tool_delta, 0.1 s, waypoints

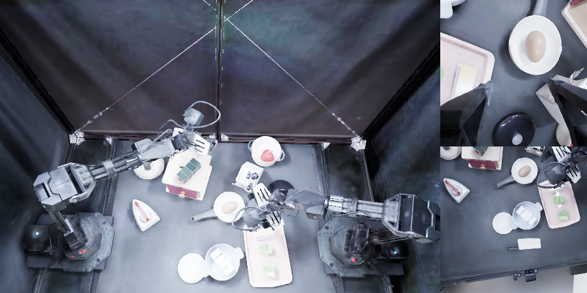R 131 1115 313, -44 89 9, -46 -31 84, 67. L -29 1058 563, 54 66 53, -81 24 53, 66. Camera 1242, 2 89 45, 100 -2 0

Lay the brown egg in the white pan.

R500495508502499500501 L500500500501500500501
